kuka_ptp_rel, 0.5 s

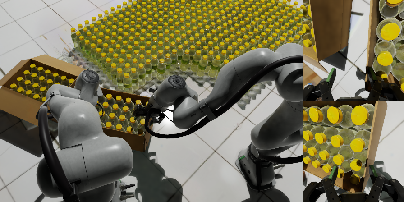R joints 3 9 61 -137 -3 164 86, 242 162 186, 8 40 -91, -30 -86 -40, 80. L joints 12 -35 -5 -168 31 143 10, 353 483 200, 18 39 -91, -37 -83 -42, 80. Camera -321 247 1191, 55 -12 -82, -19 -98 2

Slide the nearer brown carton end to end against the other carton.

R: PTP_REL {A1 -0.20, A2 -0.04, A3 0.18, A4 -0.06, A5 0.46, A6 -0.01, A7 -0.41}
R: GRIP(79.5)
